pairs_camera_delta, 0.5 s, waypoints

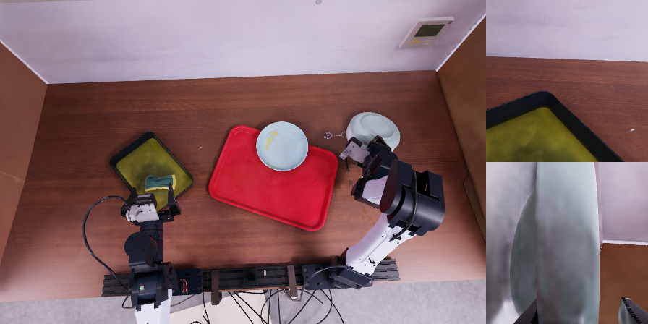R 458 -68 929, 38 -68 62, 13 -63 -77, 35. L -253 78 750, -14 -88 46, 99 -12 6, 96. Camera 908, 0 -37 -93

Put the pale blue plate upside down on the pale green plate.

R: position x=-18 y=+33 z=-3 rotation rx=-7.8 ry=-3.0 rz=+1.2 grip=+3 | L: position x=+0 y=+0 z=+0 rotation rx=+0.1 ry=-0.1 rz=+0.0
